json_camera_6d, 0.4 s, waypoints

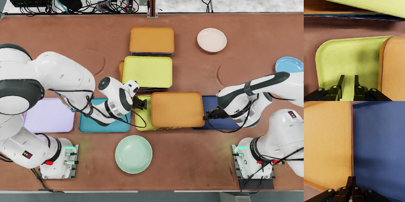R 297 94 1006, -44 34 83, 90 15 41, 4. L -51 39 1072, 44 31 84, 90 -18 -41, 21. Camera 1043, -1 -36 -93
{"right": {"position": [0.297, 0.094, 1.006], "rotation": [-0.018, -0.930, 0.366, 0.898, 0.146, 0.414], "gripper": 0.004}, "left": {"position": [-0.051, 0.039, 1.072], "rotation": [-0.020, -0.933, 0.359, 0.896, -0.175, -0.407], "gripper": 0.021}}

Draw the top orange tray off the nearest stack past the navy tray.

{"right": {"position": [0.304, 0.088, 0.998], "rotation": [-0.017, -0.932, 0.361, 0.898, 0.145, 0.415], "gripper": 0.000}, "left": {"position": [-0.053, 0.041, 1.075], "rotation": [-0.018, -0.931, 0.364, 0.898, -0.174, -0.403], "gripper": 0.022}}
